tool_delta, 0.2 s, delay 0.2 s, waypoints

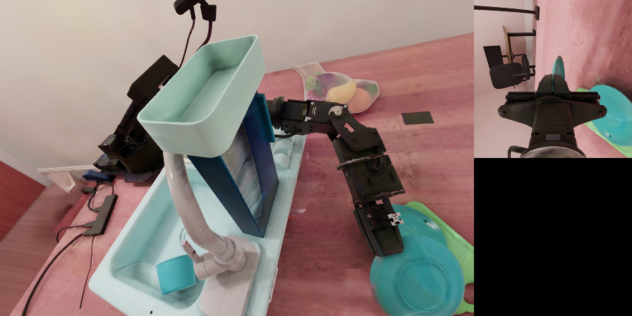R 86 274 83, 9 44 -90, -5 90 43, 4. Camera 378, -22 72 66, 96 29 0

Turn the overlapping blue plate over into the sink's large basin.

R498496496499500502496
